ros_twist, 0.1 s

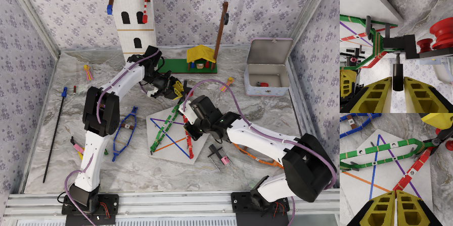R 270 -60 95, 40 41 -82, 72 -69 1, 0. L 412 -32 106, -19 -80 -57, 97 -24 0, 15. Camera -152 2 953, 49 1 -87, -1 -100 -2

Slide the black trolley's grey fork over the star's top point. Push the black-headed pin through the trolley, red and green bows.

right_twist: {linear: {x: 0.000, y: 0.000, z: 0.000}, angular: {x: 0.00, y: 0.00, z: 0.00}}
right_gripper: {position: 0.000}
left_twist: {linear: {x: 0.001, y: 0.016, z: -0.034}, angular: {x: 0.14, y: 0.06, z: 0.04}}
left_gripper: {position: 0.000}
